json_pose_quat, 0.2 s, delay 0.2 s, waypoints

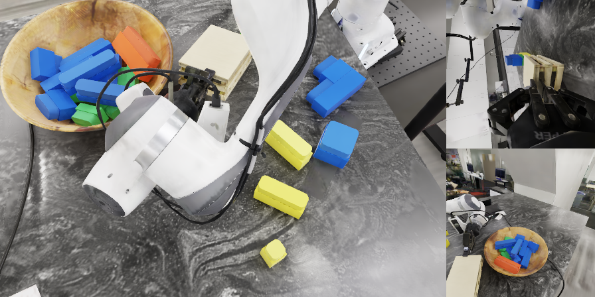R 447 68 94, -74 -59 -32, 25 20 -95, 12. Camera 631 489 685, -21 -40 -89, -89 46 0
{"arm": {"position": [0.447, 0.068, 0.094], "rotation": [0.253, -0.354, -0.731, 0.526], "gripper": 0.012}}

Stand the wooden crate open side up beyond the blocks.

{"arm": {"position": [0.446, 0.065, 0.100], "rotation": [0.259, -0.348, -0.727, 0.532], "gripper": 0.000}}
